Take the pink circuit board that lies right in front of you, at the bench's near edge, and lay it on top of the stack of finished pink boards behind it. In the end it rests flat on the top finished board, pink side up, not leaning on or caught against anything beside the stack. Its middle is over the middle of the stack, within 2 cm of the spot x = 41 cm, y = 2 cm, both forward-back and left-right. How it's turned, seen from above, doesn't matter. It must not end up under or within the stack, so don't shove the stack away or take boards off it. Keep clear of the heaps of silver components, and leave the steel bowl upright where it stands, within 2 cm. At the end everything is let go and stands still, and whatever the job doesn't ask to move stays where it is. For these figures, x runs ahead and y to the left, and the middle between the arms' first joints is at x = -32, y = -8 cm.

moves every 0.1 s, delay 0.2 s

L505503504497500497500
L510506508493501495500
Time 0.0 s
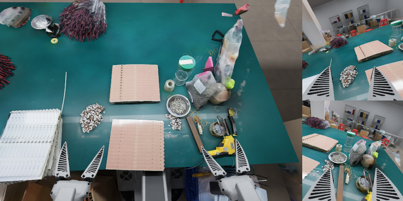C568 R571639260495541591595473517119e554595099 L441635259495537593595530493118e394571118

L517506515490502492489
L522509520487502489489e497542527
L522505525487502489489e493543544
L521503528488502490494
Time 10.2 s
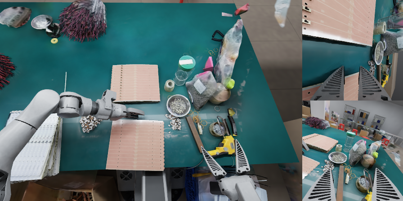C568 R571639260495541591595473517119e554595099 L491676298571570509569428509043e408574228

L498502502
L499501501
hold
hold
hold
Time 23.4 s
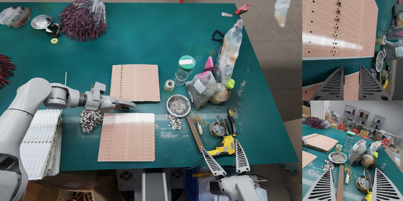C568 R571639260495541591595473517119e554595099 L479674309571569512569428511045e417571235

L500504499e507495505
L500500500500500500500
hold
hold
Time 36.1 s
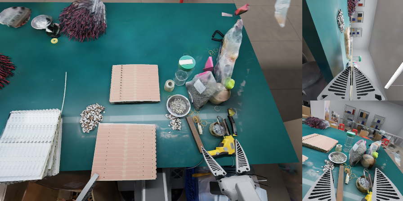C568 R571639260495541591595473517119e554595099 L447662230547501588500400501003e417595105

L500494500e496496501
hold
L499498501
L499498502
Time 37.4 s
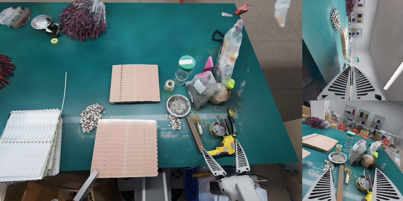C568 R571639260495541591595473517119e554595099 L449657236545501589500400501003e417594105

L508495535500497500498
L509496536500496500498
L509495536500496499498
L505496524
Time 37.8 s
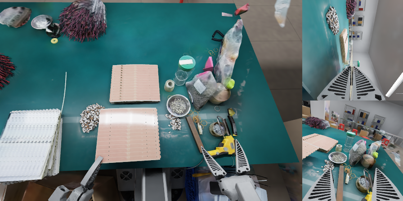C568 R571639260495541591595473517119e554595099 L452656248542501591499400502003e420600107

L505496524500498500498
L507498531499496500498
L508495536500496500498
L505495525
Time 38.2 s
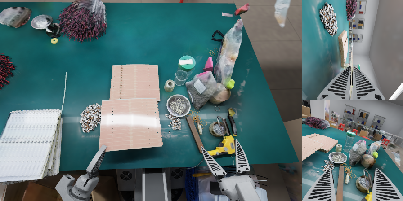C568 R571639260495541591595473517119e554595099 L455655260538502593498400503003e423606110

L504496525500496500498
L506500532499494499498
L506498537500494499498
L503498525500496500498
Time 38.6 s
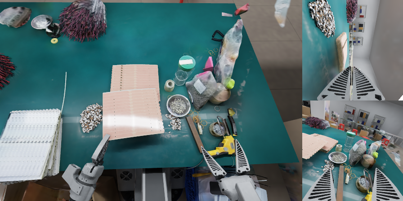C568 R571639260495541591595473517119e554595099 L458655273532503595497400504003e427614116

L502500525500496500498
L505502531499494500498
L506501536499493500498
L502499525500496500498
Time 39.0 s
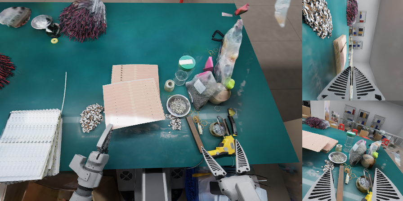C568 R571639260495541591595473517119e554595099 L459655285525503597496400504003e432621122

L502500525499496500498
L504504531498494500498
L506502536499493499498
L502501524500495499498
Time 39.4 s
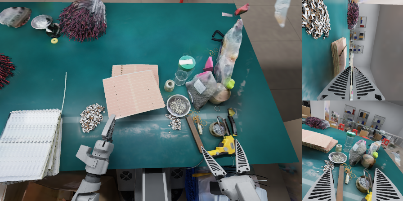C568 R571639260495541591595473517119e554595099 L461655297518504598495400505003e438627130

L501504521
L501509523499498500498
L502507523499497500498
L502506518
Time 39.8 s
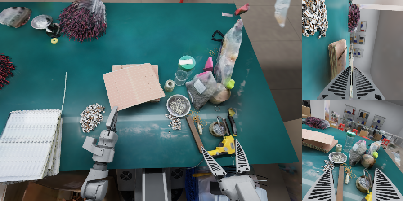C568 R571639260495541591595473517119e554595099 L462656306514505599493400506003e442631137

L501508513
L500510509
L500508507
L501506505
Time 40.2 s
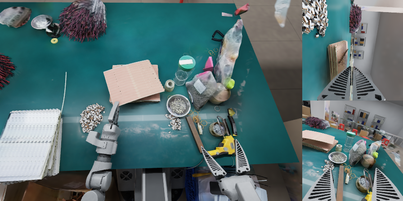C568 R571639260495541591595473517119e554595099 L462659312512505599493400506003e444633143

L501505504
L500505504
L500504503
L500504502
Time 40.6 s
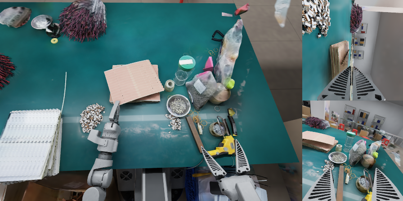C568 R571639260495541591595473517119e554595099 L462662314512505599493400506003e444634146

L500505501
L500505501
L500503501
hold
